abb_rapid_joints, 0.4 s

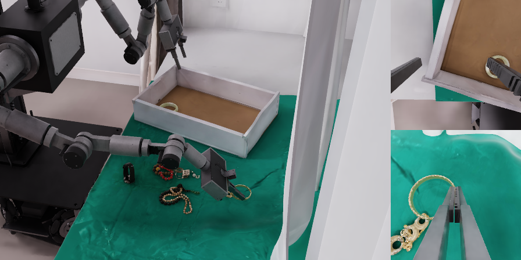R joints 159 -90 -97 -22 15 49 -13, 750 -232 56, 66 15 -74, 22 -98 0, 2. L joints -118 -85 106 -134 -13 142 -25, 393 401 165, 30 0 -95, 1 -100 1, 92. Camera 880 -1479 1275, -18 78 -61, 98 22 0
T_ROB_R: MoveAbsJ [159.3,-90.2,-96.8,-22.2,14.9,49.4,-12.9], vmax, fine, tool0;
T_ROB_R: g_MoveTo 1.6;
T_ROB_L: MoveAbsJ [-118.1,-85.1,105.6,-134.3,-12.7,142.5,-25.4], vmax, fine, tool0;
T_ROB_L: g_MoveTo 92.0;

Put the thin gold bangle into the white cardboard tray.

T_ROB_R: MoveAbsJ [159.1,-90.9,-95.2,-22.1,13.4,49.4,-13.2], vmax, fine, tool0;
T_ROB_R: g_MoveTo 0.0;
